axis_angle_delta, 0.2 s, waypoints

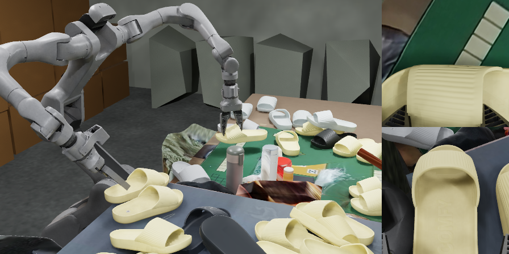R 307 -445 178, 32 55 -77, 87 -50 0, 119. L 505 331 106, 6 3 -100, 86 51 7, 75. Camera 1026 -1664 879, -32 88 -34, 94 34 0

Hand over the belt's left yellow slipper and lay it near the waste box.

right position: 0.0 0.0 0.0
left position: 0.1 0.4 2.0; rotation: 1.00 0.01 -0.01 0.6; gripper: 6.7
